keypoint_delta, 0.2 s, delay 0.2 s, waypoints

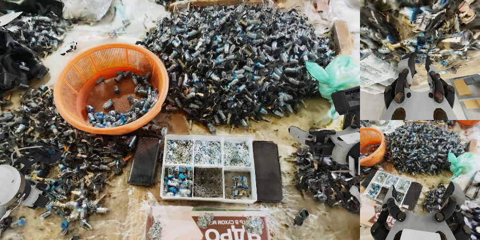R 287 486 218, -24 56 79, 96 2 27, 121. L -357 688 86, 1 100 0, 91 -1 -42, 22. Camera 717, 0 91 41, 100 0 0

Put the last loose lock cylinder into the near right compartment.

L500509500504500498496500502
